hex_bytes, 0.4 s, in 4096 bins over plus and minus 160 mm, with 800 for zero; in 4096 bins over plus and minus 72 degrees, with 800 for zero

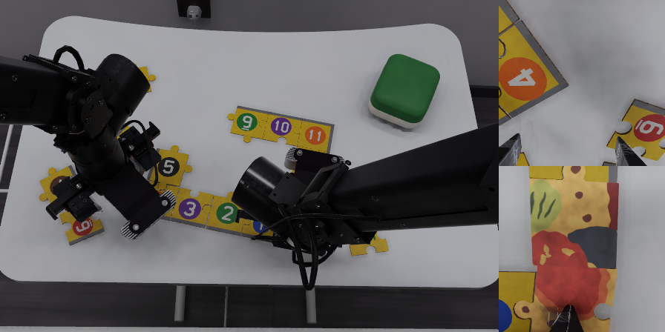R 83 696 224, 3 96 28, 98 2 -20, 0. L -174 675 272, -1 100 -1, -72 -1 -70, 63. Camera 711, 2 91 42, 100 -2 0

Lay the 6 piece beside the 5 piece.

800800800800800800FFF724A677EE7FE7FE391467
